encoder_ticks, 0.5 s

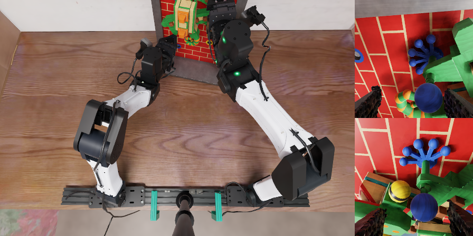R joints 25 94 81 21 17 84, 504 -80 424, 99 11 11, 12 -7 -99, 56. L joints -22 112 67 34 2 -86, 538 44 195, 91 -37 -20, 15 -16 98, 55. Camera 0 21 873, 34 1 -94, 0 -100 -1
2333,3121,2968,2287,2243,2999,56,1803,3326,2811,2432,2074,1072,55

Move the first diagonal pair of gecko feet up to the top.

2325,3135,2973,2287,2242,2999,55,1803,3330,2832,2433,2074,1073,55
